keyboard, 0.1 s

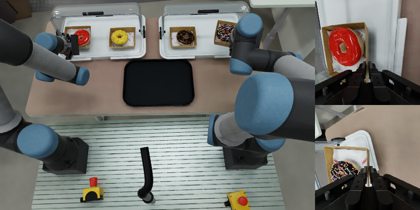R 325 813 667, 12 89 44, -22 46 -86, 7. L -457 925 753, -1 83 56, 2 56 -83, 7. Camera 975, -2 91 42, 100 2 0

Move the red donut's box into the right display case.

L> d1 r8 s7 k1
